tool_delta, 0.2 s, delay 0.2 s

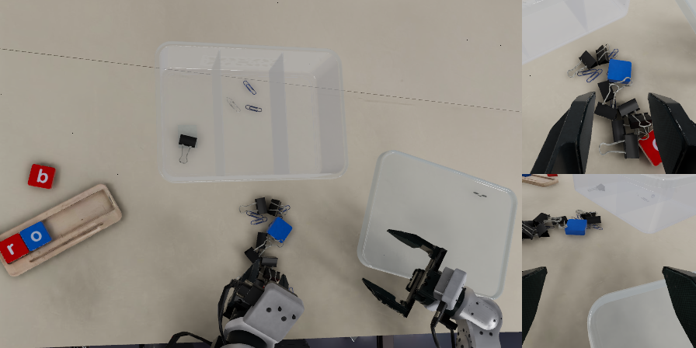R 355 645 -51, -84 20 51, 52 -1 85, 82. L 167 611 -67, 42 58 70, 86 -1 -51, 38. Camera 700, 25 96 11, 97 -25 0

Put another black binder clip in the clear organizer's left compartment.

L465526505498487503500
